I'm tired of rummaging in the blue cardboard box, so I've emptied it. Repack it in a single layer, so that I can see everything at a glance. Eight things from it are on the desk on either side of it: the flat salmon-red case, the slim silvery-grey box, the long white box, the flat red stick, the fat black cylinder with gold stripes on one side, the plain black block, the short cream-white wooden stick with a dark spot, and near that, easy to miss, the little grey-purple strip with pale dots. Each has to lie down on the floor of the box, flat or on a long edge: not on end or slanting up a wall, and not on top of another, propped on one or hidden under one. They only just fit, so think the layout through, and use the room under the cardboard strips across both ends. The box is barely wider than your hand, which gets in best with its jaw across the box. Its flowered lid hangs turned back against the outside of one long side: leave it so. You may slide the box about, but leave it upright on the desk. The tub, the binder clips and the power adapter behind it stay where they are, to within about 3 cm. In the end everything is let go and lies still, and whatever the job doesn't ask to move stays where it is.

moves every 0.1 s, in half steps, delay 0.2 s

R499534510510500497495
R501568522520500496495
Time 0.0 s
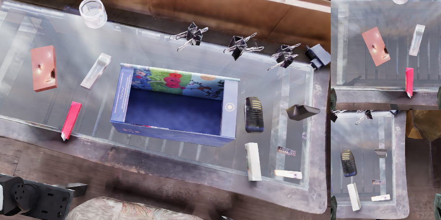C574 R598586266511589545597500477098 L419589304508588546598501480098

R502602534531502492490
R506598556547502489493
R509592576559502485489
R512584587564502483493
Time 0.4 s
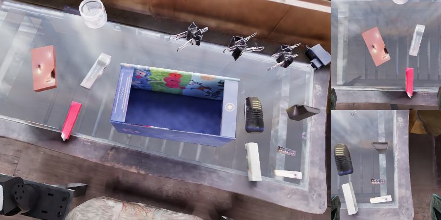C574 R597605265511587547597500476087 L419589304508588546598501480098

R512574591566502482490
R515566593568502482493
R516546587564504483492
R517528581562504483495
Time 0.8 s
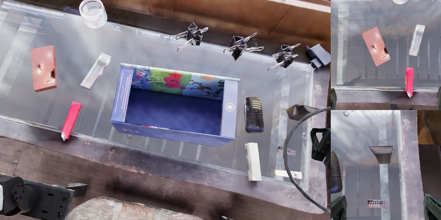C574 R596629270515577562597500476075 L419589304508588546598501480098

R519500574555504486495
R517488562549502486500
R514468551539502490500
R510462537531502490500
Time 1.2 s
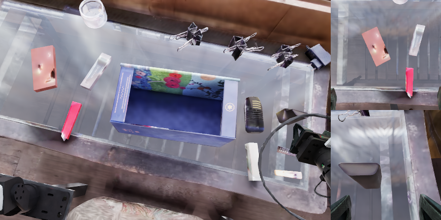C574 R596641277518565574597501475068 L419589304508588546598501480098

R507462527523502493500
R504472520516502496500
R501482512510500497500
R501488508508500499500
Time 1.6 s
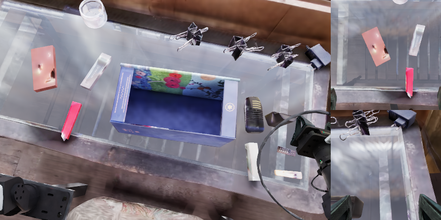C574 R598638280521557580597500475068 L419589304508588546598501480098

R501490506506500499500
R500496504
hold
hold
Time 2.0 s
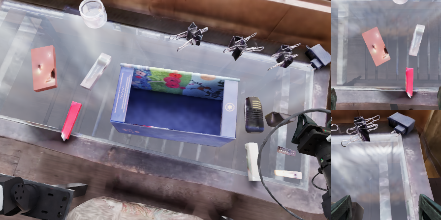C574 R598637281521554582597500475068 L419589304508588546598501480098

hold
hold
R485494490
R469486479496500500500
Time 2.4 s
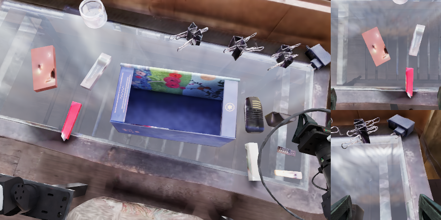C574 R598637281521553582597500475068 L419589304508588546598501480098

R449486474494500501500
R438492469490502501500
R442512470486506504500
R455526473484508504500
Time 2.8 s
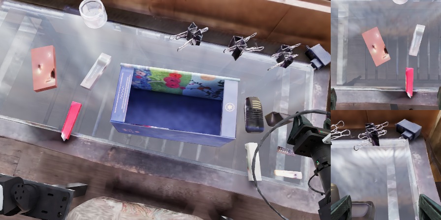C574 R589632280518551584598500479068 L419589304508588546598501480098

R475528479484512502500
R486526481488512501500
R498518486492512499500
R507512489494510499500
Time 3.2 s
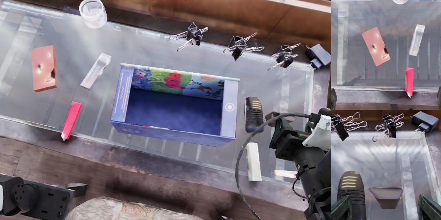C574 R581634278516556581598501479068 L419589304508588546598501480098

R511510491494508499500
R509508491494506499500
R507508493494504499500
R507506493494504499500
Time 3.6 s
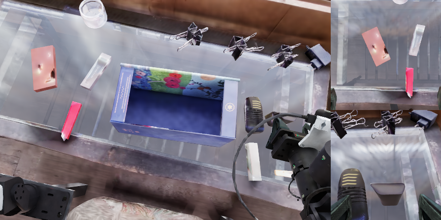C574 R581635278519556581597501477068 L419589304508588546598501480098

R506504495
R504500498
R502496500
R500494502
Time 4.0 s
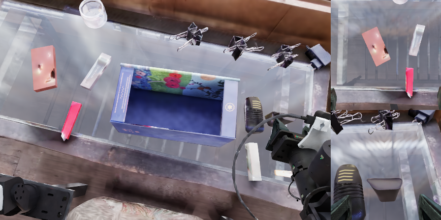C574 R581637277520559579597500475068 L419589304508588546598501480098

R500492504
R500490504
R500490504
R498490504
